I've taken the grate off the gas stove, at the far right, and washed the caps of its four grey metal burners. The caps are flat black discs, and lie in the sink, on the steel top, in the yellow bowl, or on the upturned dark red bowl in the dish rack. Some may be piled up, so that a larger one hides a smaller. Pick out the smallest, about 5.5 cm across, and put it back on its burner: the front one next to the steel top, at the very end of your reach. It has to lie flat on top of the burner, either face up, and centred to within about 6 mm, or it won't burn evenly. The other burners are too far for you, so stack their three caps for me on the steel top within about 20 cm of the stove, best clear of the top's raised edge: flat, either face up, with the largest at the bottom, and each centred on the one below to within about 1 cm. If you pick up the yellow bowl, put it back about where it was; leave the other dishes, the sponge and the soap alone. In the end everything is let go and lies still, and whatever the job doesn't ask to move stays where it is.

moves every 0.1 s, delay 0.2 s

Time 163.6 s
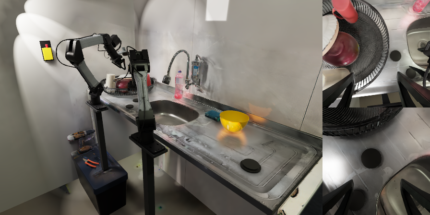C523 R458617595496584554600499508082 L430579623544585528555499417072

R497504515503494500500
R497505512503495500500
R498506513503495501500
R499507512502496501500
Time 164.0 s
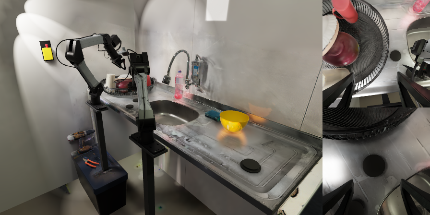C523 R456619599494584554599499513082 L430579623544585528555499417072

R499505511502496501500
R499504511503496500500
R499504511503496500500
R499503510503496500500
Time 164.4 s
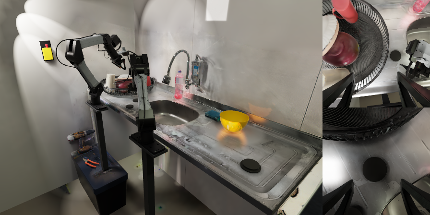C523 R456622601492584554599500515082 L430579623544585528555499417072

R499502508502497500500
R500499506502497500500
R501498506502498500500
R501498505502498500500
